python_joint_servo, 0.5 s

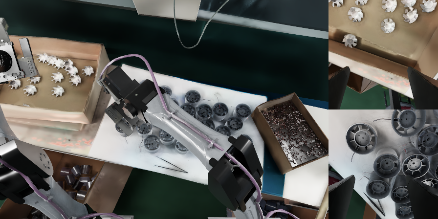R joints 47 122 110 -55 1 1, 322 117 114, 27 27 -92, 72 -69 1, 79. L joints 30 115 123 -66 8 12, 412 451 230, 52 15 -84, 27 -96 -1, 87. Camera 49 25 814, 41 1 -91, 2 -100 0
right.servo_j([0.821, 2.133, 1.916, -0.964, 0.015, 0.013])
right.gripper.move(0.079)
left.servo_j([0.523, 2.015, 2.152, -1.151, 0.132, 0.216])
left.gripper.move(0.087)

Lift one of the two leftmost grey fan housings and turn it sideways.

right.servo_j([0.884, 2.358, 2.222, -1.026, 0.003, 0.000])
right.gripper.move(0.078)
left.servo_j([0.524, 2.015, 2.153, -1.138, 0.140, 0.215])
